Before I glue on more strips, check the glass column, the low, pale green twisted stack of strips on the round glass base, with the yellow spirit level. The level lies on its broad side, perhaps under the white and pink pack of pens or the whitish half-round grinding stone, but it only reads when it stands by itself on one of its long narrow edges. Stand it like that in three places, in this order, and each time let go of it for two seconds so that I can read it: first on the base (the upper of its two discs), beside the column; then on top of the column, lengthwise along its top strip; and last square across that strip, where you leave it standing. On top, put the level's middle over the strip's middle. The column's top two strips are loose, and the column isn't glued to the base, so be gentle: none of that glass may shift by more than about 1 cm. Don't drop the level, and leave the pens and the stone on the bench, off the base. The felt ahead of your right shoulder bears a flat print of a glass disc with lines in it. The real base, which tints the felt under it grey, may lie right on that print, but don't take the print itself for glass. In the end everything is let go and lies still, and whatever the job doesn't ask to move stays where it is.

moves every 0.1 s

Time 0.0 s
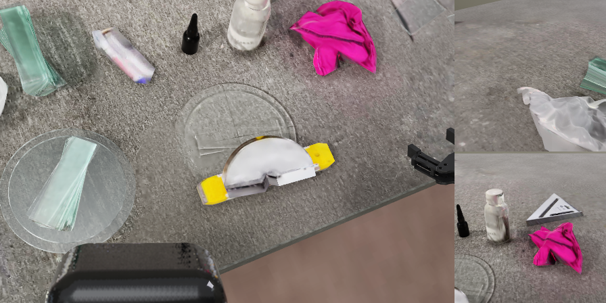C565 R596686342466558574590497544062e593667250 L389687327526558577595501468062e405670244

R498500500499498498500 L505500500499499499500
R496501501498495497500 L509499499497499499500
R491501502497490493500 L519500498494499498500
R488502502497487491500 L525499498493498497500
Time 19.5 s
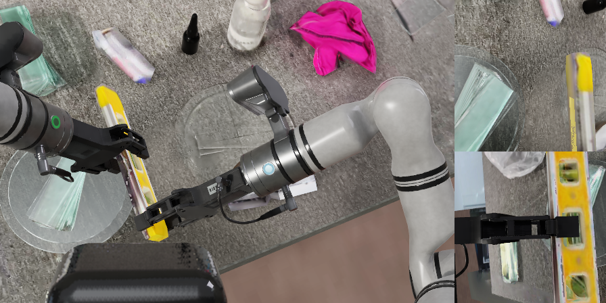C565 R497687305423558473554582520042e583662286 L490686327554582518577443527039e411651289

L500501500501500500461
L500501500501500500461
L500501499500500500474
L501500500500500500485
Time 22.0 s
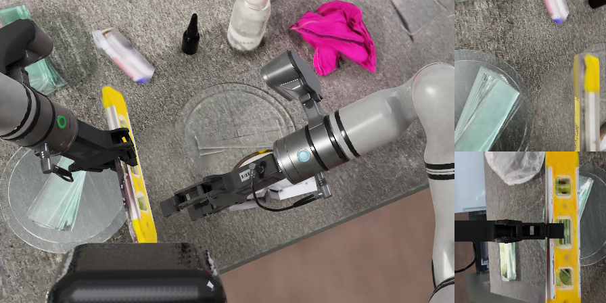C565 R507682309423559475555581522061e589657287 L488688327548587514584450522015e414647293

R519500507506502497500 L495504500500511513490
R522500509507503496500 L494505500500512514490
R525500510508503496500 L495505500500512514490
R526500510509502496500 L495505500499512514490
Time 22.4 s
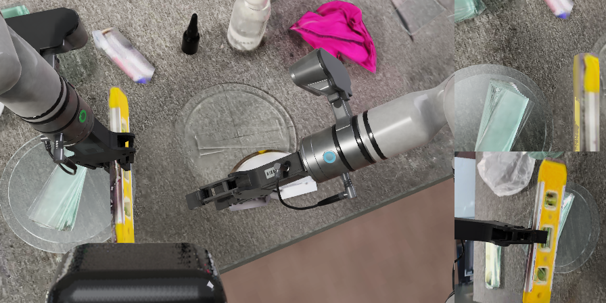C565 R515681312425565485559575529061e593655284 L486691327532595507594468508015e420639300

R527501510508503496500 L494505499499512514490
R526501510508503495500 L495505499500512514490
R526500510509503495500 L495505499500511514490
R526500510509503496500 L495505500500511514490
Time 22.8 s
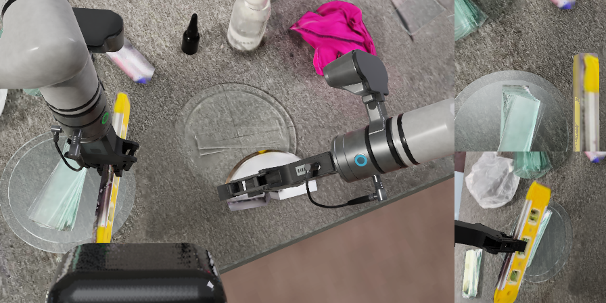C565 R525681317429570496564568536061e598653280 L483694326513599501599488492015e429633305

R526501509508503496500 L496511500499510512490
R525500509507503496500 L497517500499509511490
R518500507505502497500 L498522500500505506490
R512501504503502498500 L502522501
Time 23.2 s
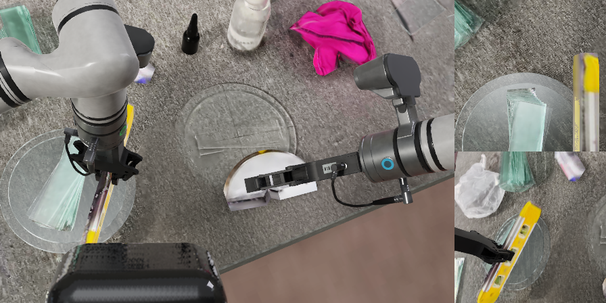C565 R533681320432573505568562539061e602651276 L482701326501600500598499483015e436632306

R508500502502501499500 L499520500500501501490
R506500502502501499500 L500516500
R505500502 L500513501
R503500501 L500508501
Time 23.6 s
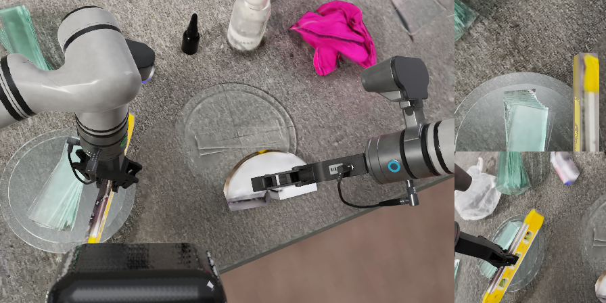C565 R535681321432573507569560540061e602651275 L482707326501600500598499482015e436636305

R503500501501500499500 L499506501
R503500501 L499506501
R503500501 L499507501
R503500501501501500500 L500506501
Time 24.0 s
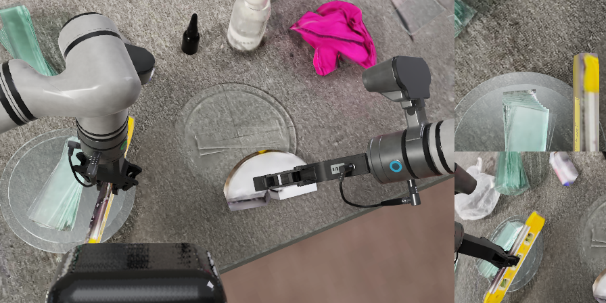C565 R536681321433574508570559541061e603651274 L482709326501600500598499482015e436637304

R503500501 L499506501
R502500501 L499506501
R502500501 L499505501
R502500501 L500503501
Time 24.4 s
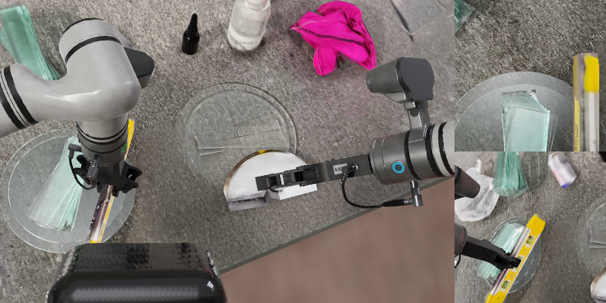C565 R537681321433574508570559541061e603651274 L482711326501600500598499482015e436638304

hold
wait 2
L499501501
L499502501
L500503500
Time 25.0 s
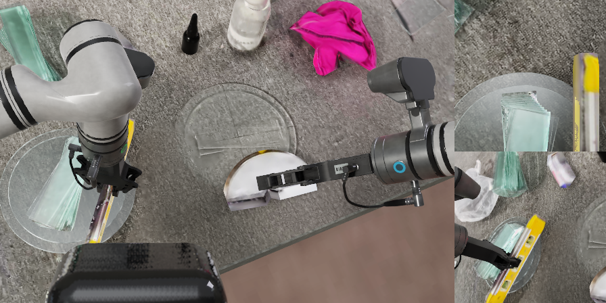C565 R537681321433574508570559541061e603651274 L482712326500600500598500482015e436638304

L500503500
L500503500
L500500500
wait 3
L500500500500500500517
L500500500500500500517
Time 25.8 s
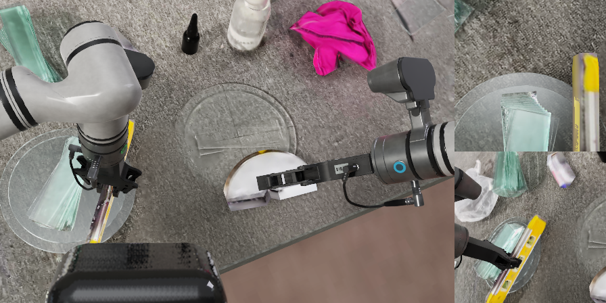C565 R537681321433574508570559541061e603651274 L482712326500600500598500482016e436639304

L500500500500500500514
hold
hold
hold
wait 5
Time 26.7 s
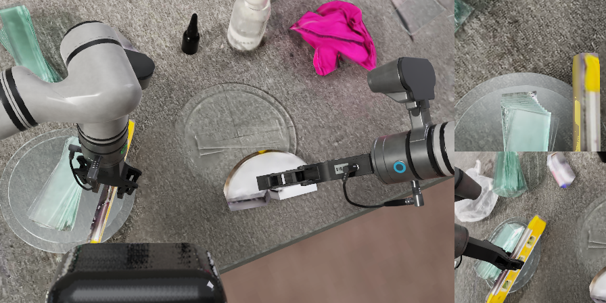C565 R537681321433574508570559541061e603651274 L482712326500600500598500482030e436639304

hold
hold
hold
hold
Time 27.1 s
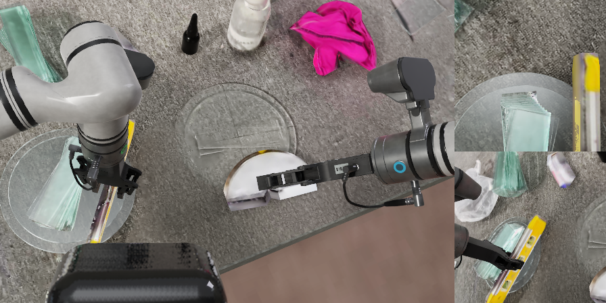C565 R537681321433574508570559541061e603651274 L482712326500600500598500482030e436639304

hold
hold
hold
hold
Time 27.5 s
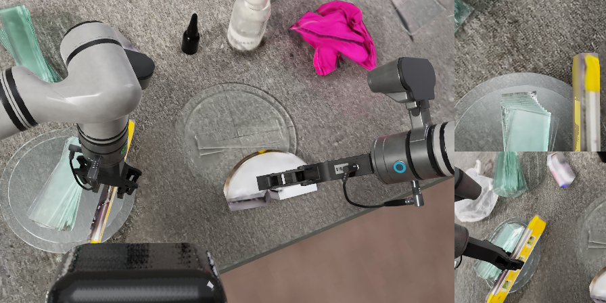C565 R537681321433574508570559541061e603651274 L482712326500600500598500482030e436639304

hold
hold
hold
hold
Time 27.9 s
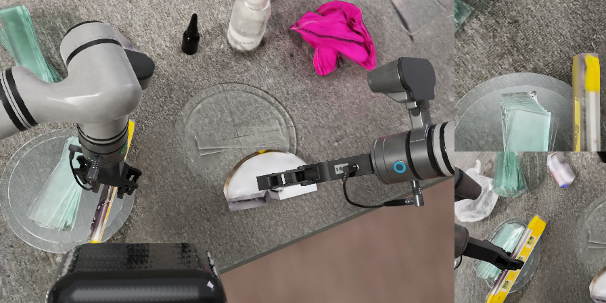C565 R537681321433574508570559541061e603651274 L482712326500600500598500482030e436639304

hold
hold
hold
hold
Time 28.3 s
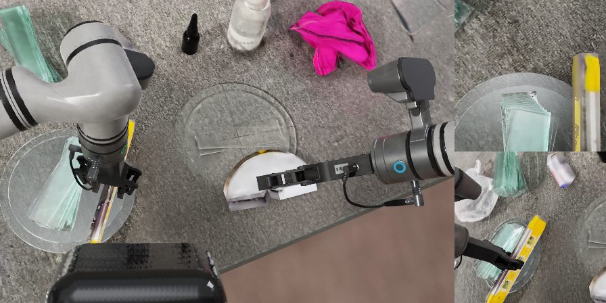C565 R537681321433574508570559541061e603651274 L482712326500600500598500482030e436639304

L500500500500500500470
L500500500500500500470
L500500500500500500482
L500500500500500500486
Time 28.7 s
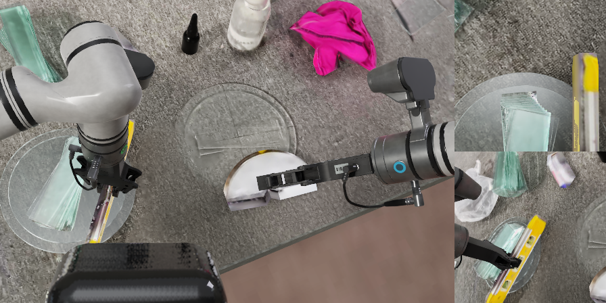C565 R537681321433574508570559541061e603651274 L482712326500600500598500482015e436639304

L500500500500500500486
L500500500500500500486
L500493500
L500485500
L497472501
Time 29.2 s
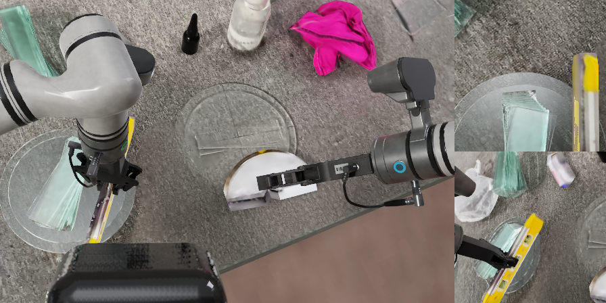C565 R537681321433574508570559541061e603651274 L482710326500600500598499482015e436637304

L494464501500502500490
L484471503501506500490
L477482503501509500490
L477490502500506501490
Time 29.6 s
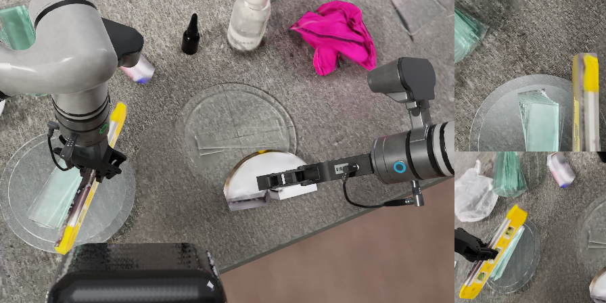C565 R537681321433574508570559541061e603651274 L476698326501600500596500473015e431632305

L482496502500505501490
L485500501500505500490
L486502501499504500490
L489502501500504500490e487494499
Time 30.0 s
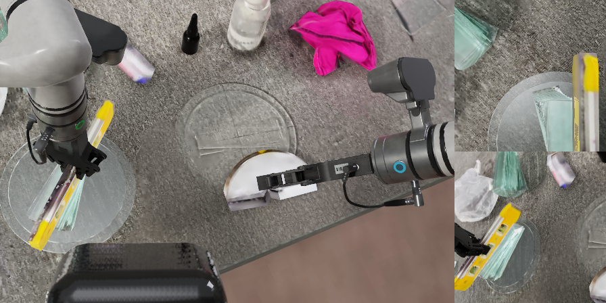C565 R537681321433574508570559541061e603651274 L470698327500600500594500466015e426631305

L491501501e489493499
L493500501500502500490
L494501501
L495502500500502500490
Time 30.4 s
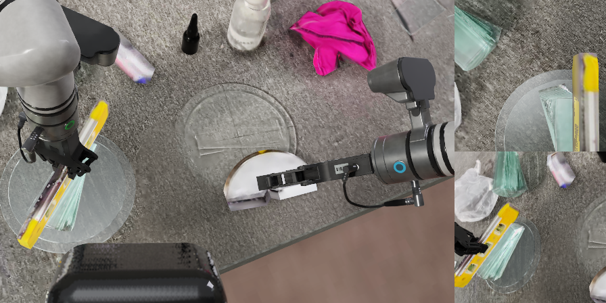C565 R537681321433574508570559541061e603651274 L468699327500600500593500463015e424630304

L495503500
L495504501500501500490
L497503501
L498501501
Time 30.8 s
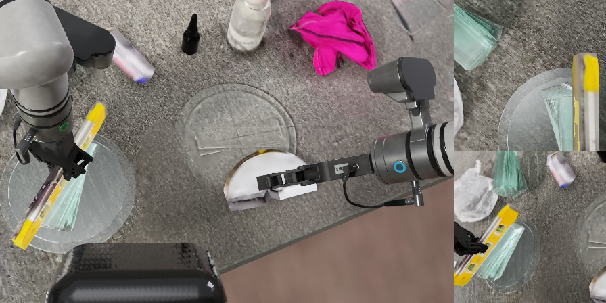C565 R537681321433574508570559541061e603651274 L466700327500600500592500462015e422630304

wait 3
L499501501
L500503501
L500503500
L500503499
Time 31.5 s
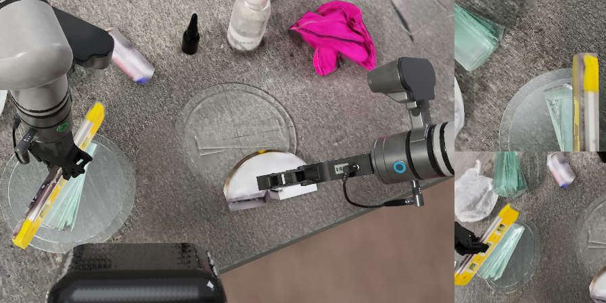C565 R537681321433574508570559541061e603651274 L466700327500600500593500462015e422631304

L500504499
L501504500
L500500500
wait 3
L500500500500500500517
L500500500500500500517
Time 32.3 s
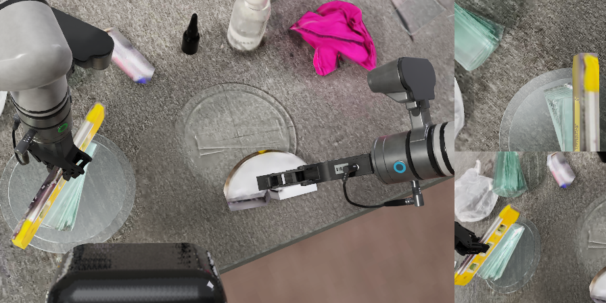C565 R537681321433574508570559541061e603651274 L466701327500600500593500462022e422631303

L500500500500500500514
hold
hold
hold
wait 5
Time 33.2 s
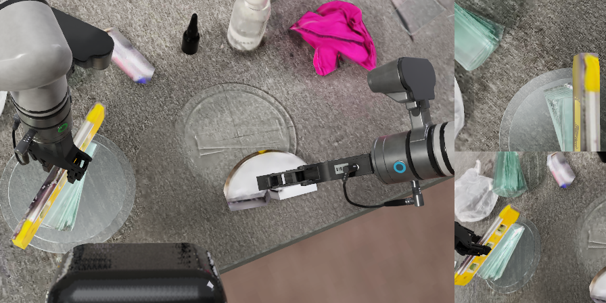C565 R537681321433574508570559541061e603651274 L466701327500600500593500462030e422631303

hold
hold
hold
hold
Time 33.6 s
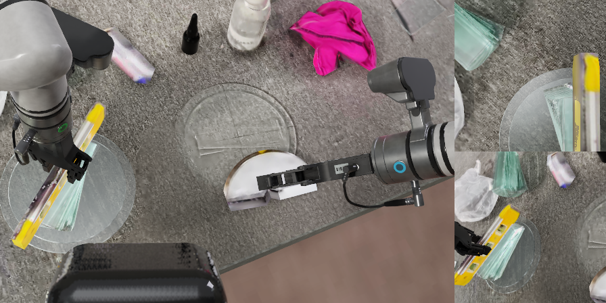C565 R537681321433574508570559541061e603651274 L466701327500600500593500462030e422631303

hold
hold
hold
hold
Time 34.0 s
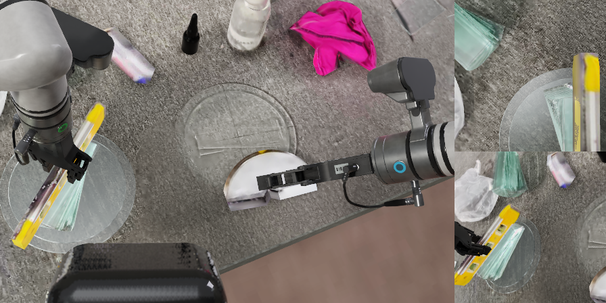C565 R537681321433574508570559541061e603651274 L466701327500600500593500462030e422631303

hold
hold
hold
hold
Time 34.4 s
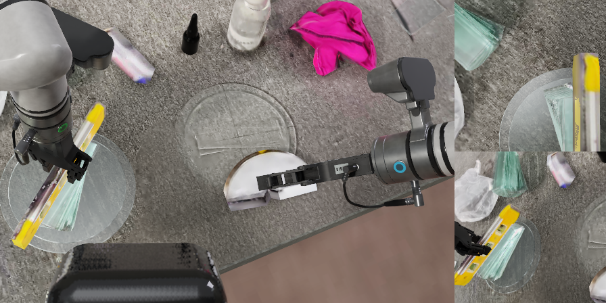C565 R537681321433574508570559541061e603651274 L466701327500600500593500462030e422631303

hold
hold
hold
hold
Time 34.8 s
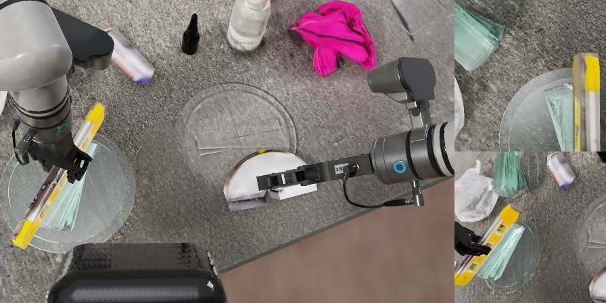C565 R537681321433574508570559541061e603651274 L466701327500600500593500462030e422631303

L500500500500500500470
L500500500500500500470
L500500500500500500482
L500500500500500500486
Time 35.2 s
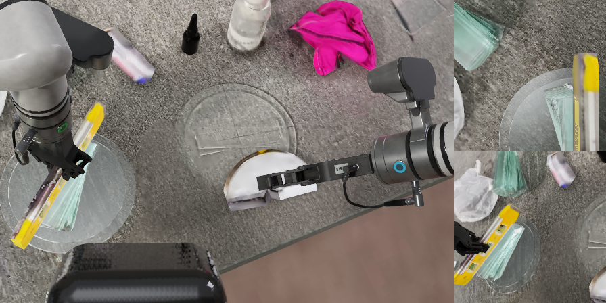C565 R537681321433574508570559541061e603651274 L466701327500600500593500462015e422631303

L500500500500500500486
L500500500500500500486
L500495500
L499489499
L500491500500489500490
L500497500500478500490
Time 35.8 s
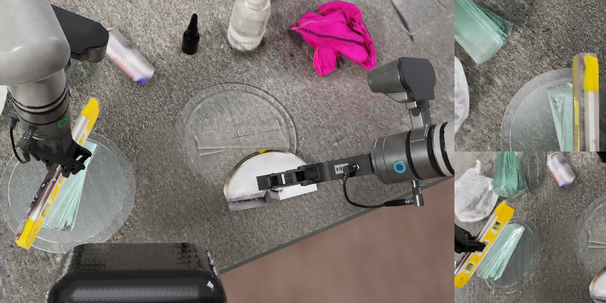C565 R537681321433574508570559541061e603651274 L466698327500600500596500473015e422630304

L500500500500464500490
L500500500500452500490
L499501499500448500490
L499501499500448500490
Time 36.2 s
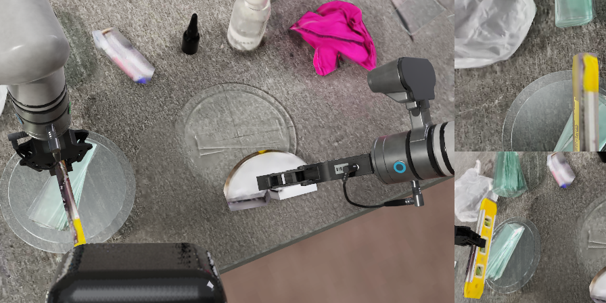C565 R537681321433574508570559541061e603651274 L466698327500600501594500534015e423632304

L500501499499449500490
L501501499500449500490e500501500
L500501499500461500490e498498500
L500499500500473499490
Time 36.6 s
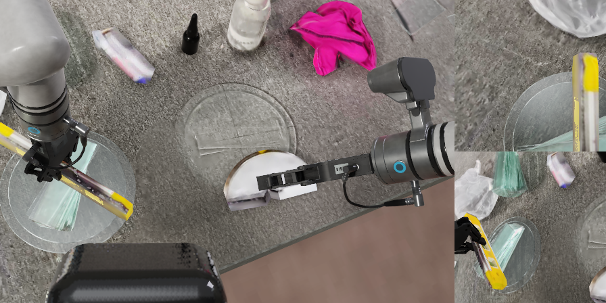C565 R537681321433574508570559541061e603651274 L466698327500600500545500589015e423633303

L500501500500486499490
L499505499
L500506500
L500505500e497495500
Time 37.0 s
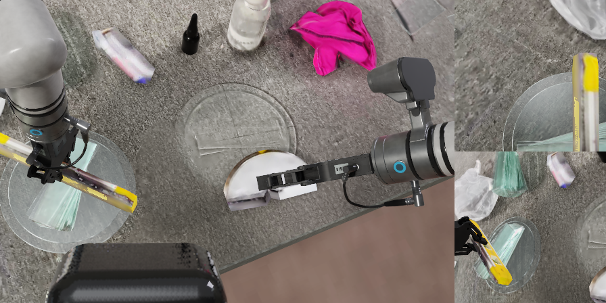C565 R537681321433574508570559541061e603651274 L466700327500600500538500593015e423634303

L500503500e497494501
hold
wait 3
L501500500
L500502500
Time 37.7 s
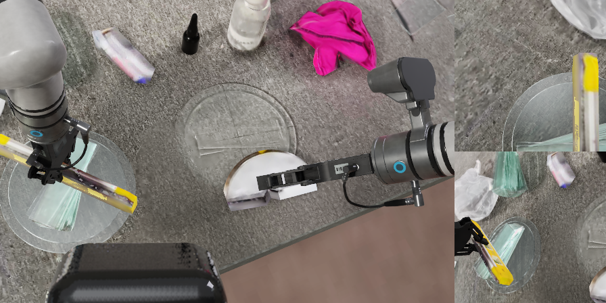C565 R537681321433574508570559541061e603651274 L466700327500600500538500593015e422632303

L500503500
L500504500
L500504500
L500504500
L500500500
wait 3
L500501500500500500517
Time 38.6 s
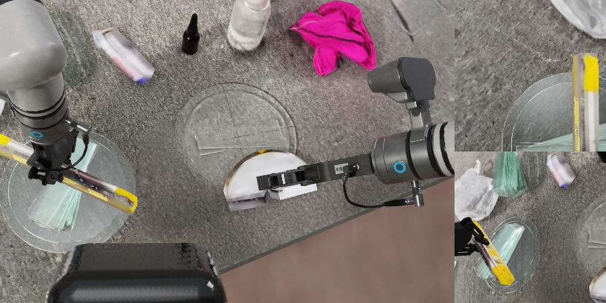C565 R537681321433574508570559541061e603651274 L466701327500600500538499593015e422633303

L500501500500500500517
L500500500500500500514
hold
hold
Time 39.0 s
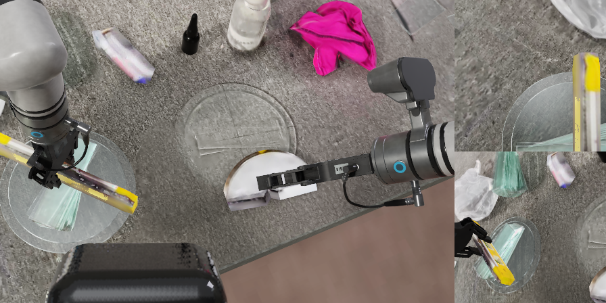C565 R537681321433574508570559541061e603651274 L466701327500600500538499593030e422632303

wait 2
L500495500
L500490500
L500479500
L499471500
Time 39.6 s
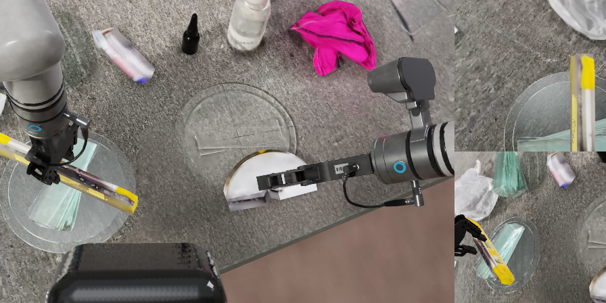C565 R537681321433574508570559541061e603651274 L466695327501600500538500593030e422629304

L499463500
L499458500e500464504
L499463501e499464503
L499469503
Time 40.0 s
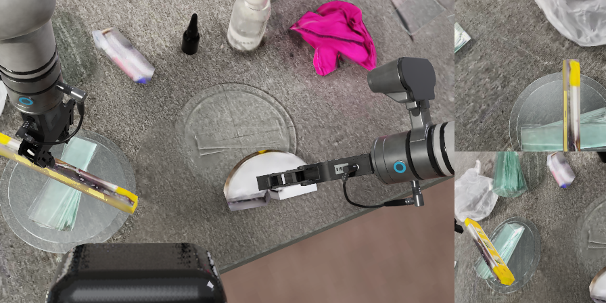C565 R537681321433574508570559541061e603651274 L466681327501600500538500593030e423618305

L499484501
L500494500
hold
hold
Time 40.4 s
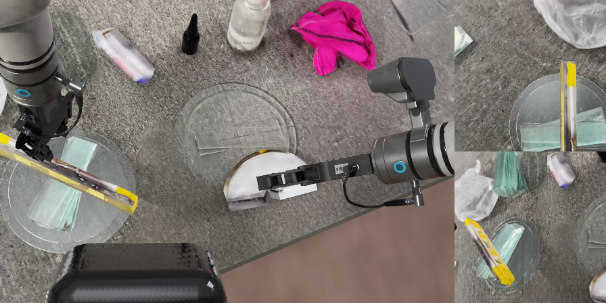C565 R537681321433574508570559541061e603651274 L466678327501600501538499593030e423616305

hold
hold
hold
hold
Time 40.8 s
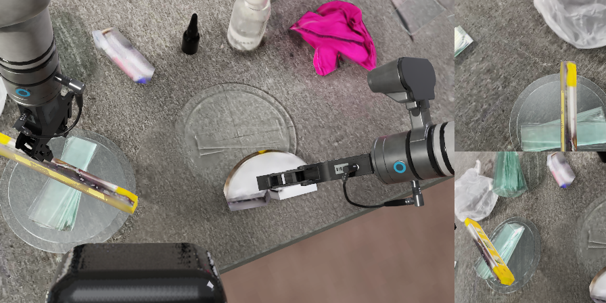C565 R537681321433574508570559541061e603651274 L466678327501600500538499593030e423616305

hold
hold
hold
hold
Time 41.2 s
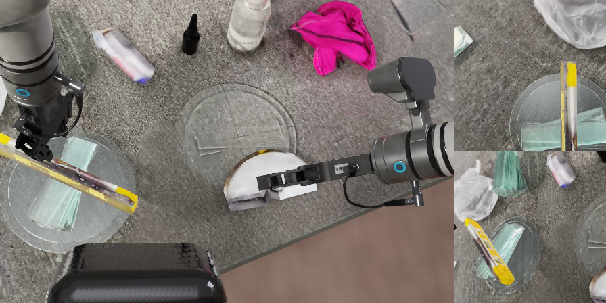C565 R537681321433574508570559541061e603651274 L466678327501600500538499593030e423616305

hold
hold
hold
